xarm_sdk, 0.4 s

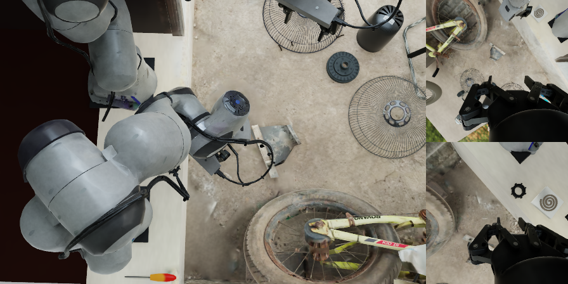R 224 -18 227, -23 -20 -95, -73 68 3, 55. L 471 244 513, -1 -28 -96, -82 55 -15, 88. Camera 245 -194 1438, 1 17 -99, 100 1 1
right.set_servo_cartesian([224.0, -18.2, 227.2, 178.0, -17.7, -132.6])
right.set_gripper_position(526)
left.set_servo_cartesian([470.9, 244.2, 513.3, -171.2, -13.4, -125.7])
left.set_gripper_position(850)

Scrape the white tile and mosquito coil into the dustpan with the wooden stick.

right.set_servo_cartesian([312.2, 28.7, 170.4, 176.9, -14.1, -103.9])
left.set_servo_cartesian([471.0, 244.3, 513.3, -171.2, -13.4, -125.7])
